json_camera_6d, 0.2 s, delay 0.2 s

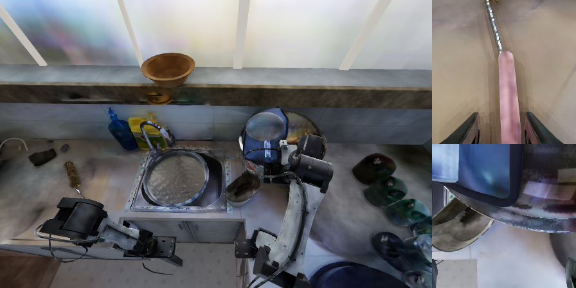R 227 107 645, -1 18 98, 100 3 1, 98. L -605 318 851, -53 -21 82, 79 -48 38, 35. Camera 887, 0 -62 -79
{"right": {"position": [0.227, 0.107, 0.645], "rotation": [0.030, -0.984, 0.178, 0.999, 0.032, 0.007], "gripper": 0.098}, "left": {"position": [-0.605, 0.318, 0.851], "rotation": [-0.314, -0.851, -0.421, 0.788, -0.481, 0.384], "gripper": 0.035}}

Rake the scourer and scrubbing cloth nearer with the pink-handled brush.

{"right": {"position": [0.227, 0.107, 0.645], "rotation": [0.030, -0.984, 0.178, 0.999, 0.032, 0.007], "gripper": 0.098}, "left": {"position": [-0.602, 0.324, 0.860], "rotation": [-0.345, -0.847, -0.405, 0.781, -0.498, 0.376], "gripper": 0.035}}
